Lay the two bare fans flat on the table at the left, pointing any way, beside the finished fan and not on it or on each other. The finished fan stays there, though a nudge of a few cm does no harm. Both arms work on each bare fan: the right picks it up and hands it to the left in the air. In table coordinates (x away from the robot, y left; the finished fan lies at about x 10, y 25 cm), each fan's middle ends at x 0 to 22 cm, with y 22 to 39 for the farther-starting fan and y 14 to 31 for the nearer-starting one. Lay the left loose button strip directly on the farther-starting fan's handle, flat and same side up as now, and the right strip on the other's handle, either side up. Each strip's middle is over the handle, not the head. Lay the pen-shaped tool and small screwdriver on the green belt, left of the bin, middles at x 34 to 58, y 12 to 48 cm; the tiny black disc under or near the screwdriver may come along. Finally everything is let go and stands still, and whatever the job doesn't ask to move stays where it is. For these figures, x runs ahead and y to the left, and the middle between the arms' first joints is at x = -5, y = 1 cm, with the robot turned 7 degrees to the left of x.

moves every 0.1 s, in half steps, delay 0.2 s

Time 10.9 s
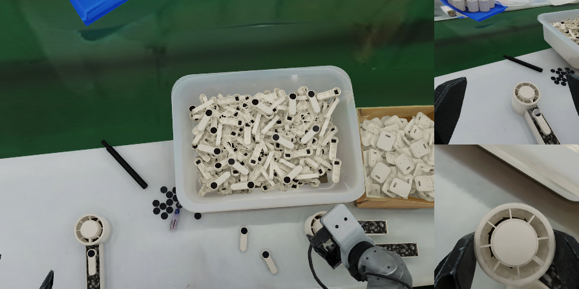C575 R551706264462579548579500561057e570668198 L430669246528526592596498472082e451678184

R498500502500500500486
R494490506
R489478509
R487472513
R492468505500492498490
R498466496498488498490
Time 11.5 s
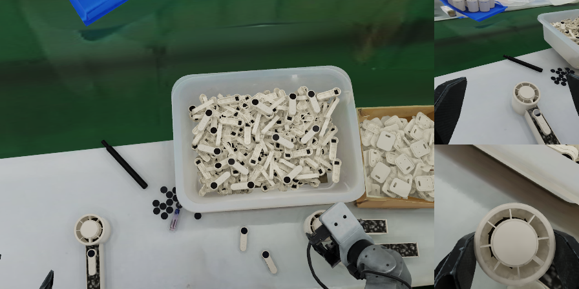C575 R550705265463580548579500561057e571668200 L430669246528526592596498472082e451678184

R503464492498482496490
R501462492498482498490
R500474496500488498490
R500474494500490498490
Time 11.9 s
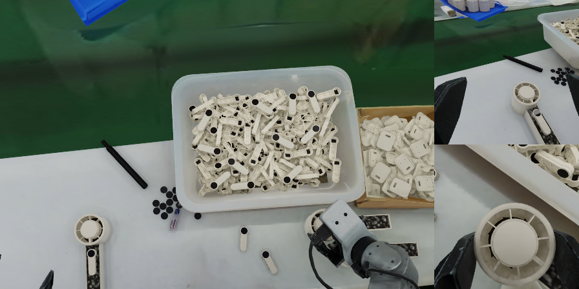C575 R550700264462581545576500565057e573667202 L430669246528526592596498472082e451678184

R503472492498486498490
R505464490498482496490
R505464492498482496490
R500474496500488498490
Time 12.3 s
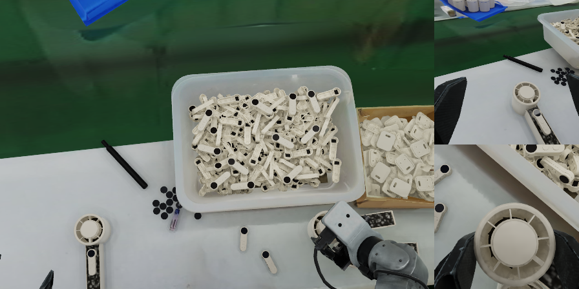C575 R550695262459582539569500572057e577663203 L430669246528526592596498472082e451678184

R502474496500490496490
R502470494498486496490e518468507
R507464492498484494490e521460510
R505464490496482496490
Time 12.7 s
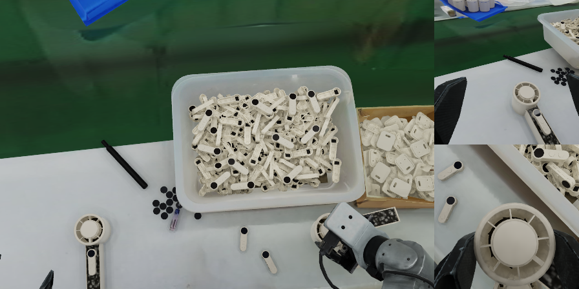C575 R550691261457584535563500578057e579659204 L430669246528526592596498472082e451678184

R502474496500490500490
R502472498500490498490
R504470494500488498490
R507464492498484496490
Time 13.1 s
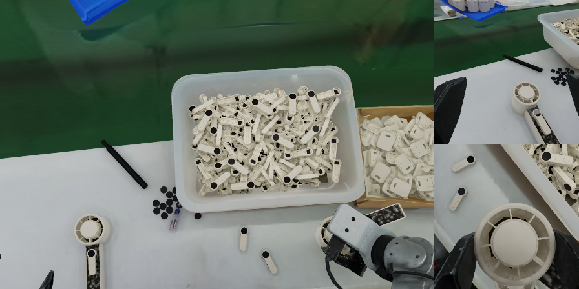C575 R551686259457585529555500583057e582653206 L430669246528526592596498472082e451678184

R507464492498482496490
R506474498500490496490
R504484502e506478500
R504492504e504484498
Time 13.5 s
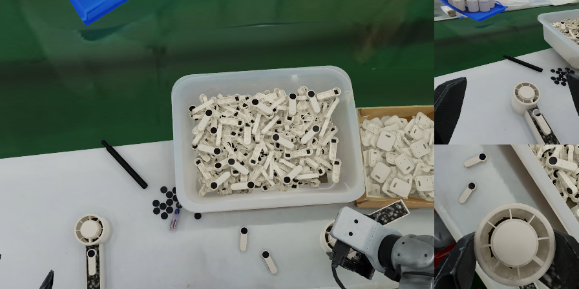C575 R551682257456587523547501588057e584650206 L430669246528526592596498472082e451678184

R502494506
R503494508
R505494508
R505494508
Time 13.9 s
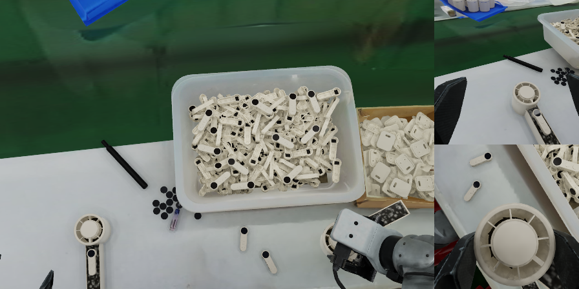C575 R551681256456587521545502589057e584648206 L430669246528526592596498472082e451678184

R505494508
R504496506
R504496506
R504496506
R504494506
R504496506
R504496506
R501496508502500502490e500500502
R495496512504496504490e500504506
R485496517507492509490e499510512
R472496520509486513490e497518518
R460496525511480517490e494524524
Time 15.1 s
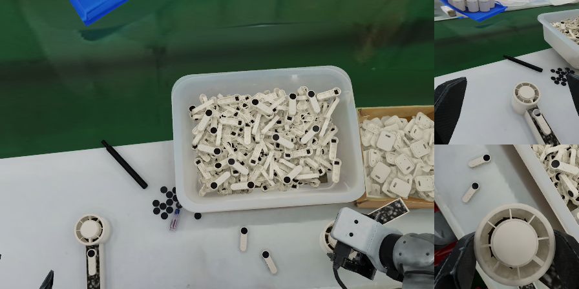C575 R550681257454586521544501590057e584648207 L430669246528526592596498472082e451678184

R448494528513474519490e493528534
R438494527515468519490e491530539
R426492525516462521490e487532545
R416490522518454523490e484532551
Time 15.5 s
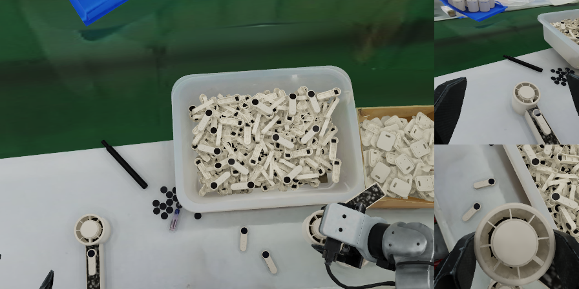C575 R542680261443579521532498595057e583653211 L430669246528526592596498472082e451678184

R408486517520448524490e480530559
R401484511522442522490e475526566
R394482502524438522490e469522572
R390480490525432520490e464516578
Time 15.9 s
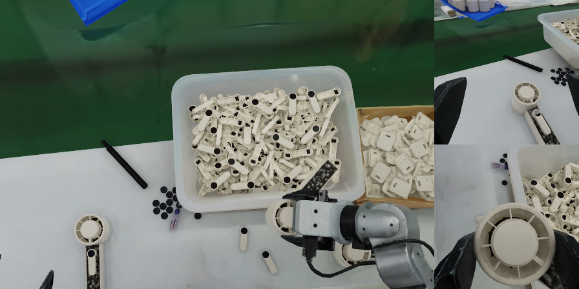C575 R527677264427568511505489599057e580658221 L430669246528526592596498472082e451678184

R391480478527426516490e460508581
R396482466531422510490e454498583
R403486455532420506490e450490582
R414492445534418503490e446482580
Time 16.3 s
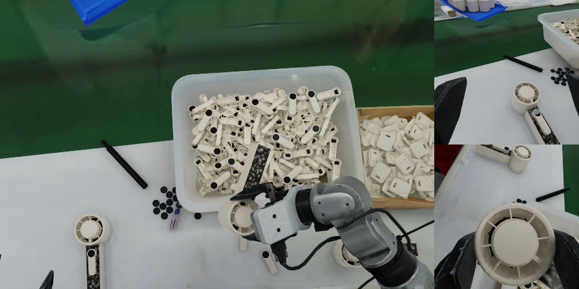C575 R508673263420559489467472590057e573661234 L430669246528526592596498472082e451678184

R426500440534418499490e442472576
R440508437536418495490e441464570
R458518441537420489490e441456564
R474524446537422485490e440450558
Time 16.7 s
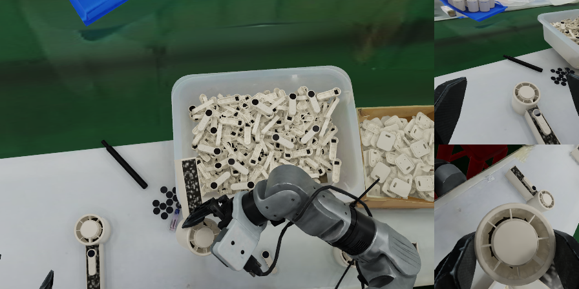C575 R494672255429562467434457561057e565659247 L430669246528526592596498472082e451678184

R489530455535426483490e440446550
R503532466536430479490e443444540
R514534479534436476490e445444532
R521532492532442476490e448446526
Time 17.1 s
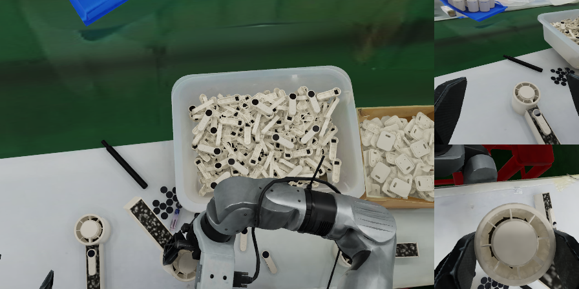C575 R489677244458578454410456506057e553649258 L430669246528526592596498472082e451678184

R526528502530450476490e454448519
R527522510528456478490e459452513
R525516516526464480490e465456509
R521510518521472484490e471464506
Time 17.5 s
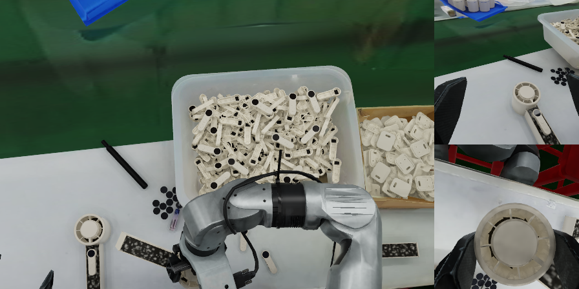C575 R493683242487591460410472467057e545641263 L430669246528526592596498472082e451678184

R515504517515480487490e478470502
R507498515511488493490e484480501
R497494512506496498490e490486501
R493492510
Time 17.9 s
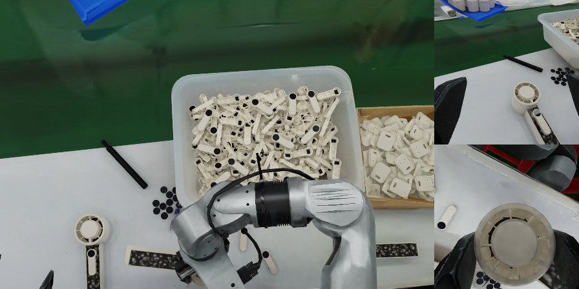C575 R498686243503595469415486449057e541636264 L430669246528526592596498472082e451678184

R491490507
R489488507
R489488507
R489488507
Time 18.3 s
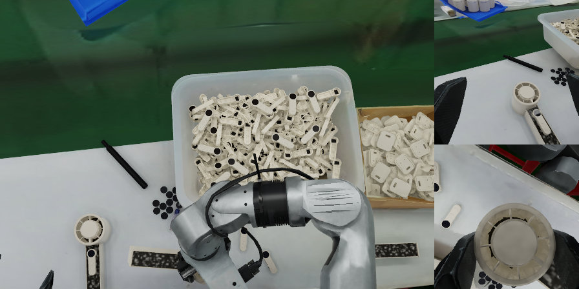C575 R499687244505595470416488448057e540635264 L430669246528526592596498472082e451678184

R489488507
R489488507
R489488507
R489488507
R492492505
R494494504
R496496502
R496496502
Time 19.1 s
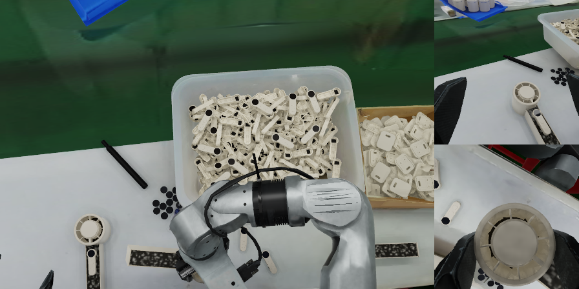C575 R498686244504596472416488447057e540634264 L430669246528526592596498472082e451678184

R496496502
R496496502
R498498502
R498498502
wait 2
L506498504500504502500e496500502
L521490520501516508500e485496507
L543482537505534516500e469492516
L571474549506552527500e452486525
L596472553506566533500e443480534
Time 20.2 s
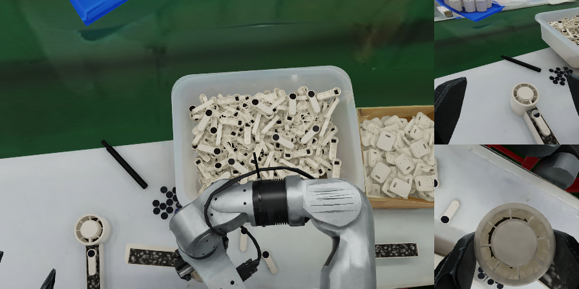C575 R498685245503596472416487448057e540634264 L432668248532527591594500467082e449678185

L617474547505578536500e437472541
L630484532503584538500e434464545
L632498510499586540500e438456546
L625512489495584540500e442450546
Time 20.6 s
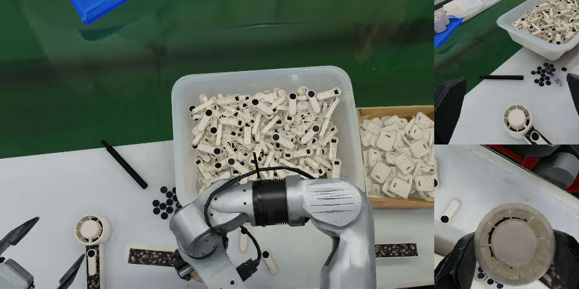C575 R498685245503596472416487448057e540634264 L444664256554533577577517439082e440675190

L610522472493580538500e449446544
L591530461489572535500e457444539
L570532455488562531500e465446534
L549530456486550525500e474452528
